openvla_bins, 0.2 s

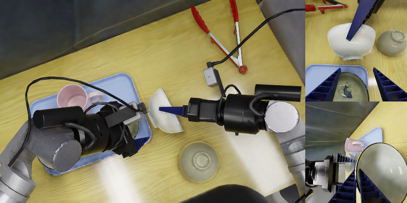R 27 17 903, -91 -13 40, 40 4 92, 9. L -30 60 921, 65 -9 75, 39 89 -23, 71. Camera 1014, 0 -25 -97

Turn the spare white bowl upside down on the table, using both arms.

128 135 129 122 118 134 0 139 126 140 128 128 128 178
